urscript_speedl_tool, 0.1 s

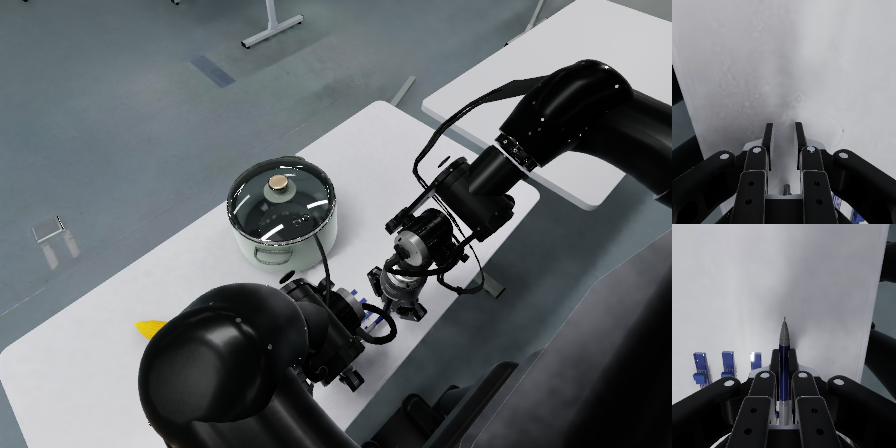R 110 685 255, -5 100 -4, 68 0 -73, 9. L -5 702 148, 0 100 -1, -66 0 76, 21. Camera 725, 0 83 56, 100 0 0

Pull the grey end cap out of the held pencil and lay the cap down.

speedl(in_tool([-0.022, 0.021, 0.062, -0.03, -0.03, 0.06]), a=5) # right
rq_move(255) # right
speedl(in_tool([0.000, 0.000, 0.000, 0.00, 0.00, 0.00]), a=5) # left
rq_move(191) # left
